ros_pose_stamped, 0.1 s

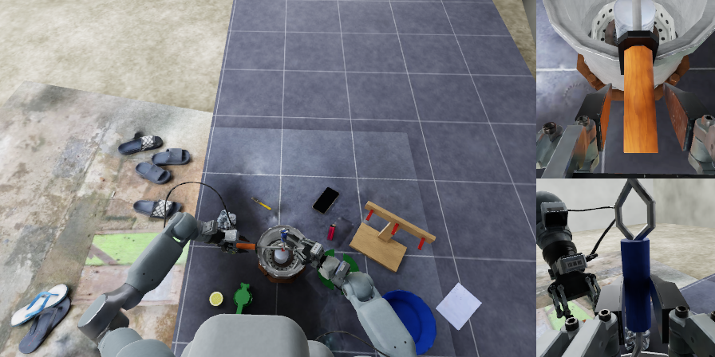R 427 -61 379, 56 83 1, 83 -56 -1, 20. L 434 89 221, -1 -71 -71, -100 1 0, 41. Camera 73 -28 1434, 49 3 -87, 4 -100 -1
right_pose: {position: {x: 0.4273, y: -0.0614, z: 0.3787}, orientation: {x: -0.622, y: -0.325, z: -0.628, w: 0.336}}
right_gripper: {position: 0.0198}
left_pose: {position: {x: 0.4338, y: 0.0892, z: 0.2213}, orientation: {x: 0.650, y: -0.657, z: 0.269, w: 0.271}}
left_gripper: {position: 0.0410}

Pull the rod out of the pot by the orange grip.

right_pose: {position: {x: 0.4290, y: -0.0627, z: 0.3891}, orientation: {x: -0.622, y: -0.325, z: -0.629, w: 0.335}}
right_gripper: {position: 0.0000}
left_pose: {position: {x: 0.4336, y: 0.0894, z: 0.2216}, orientation: {x: 0.651, y: -0.656, z: 0.268, w: 0.271}}
left_gripper: {position: 0.0000}
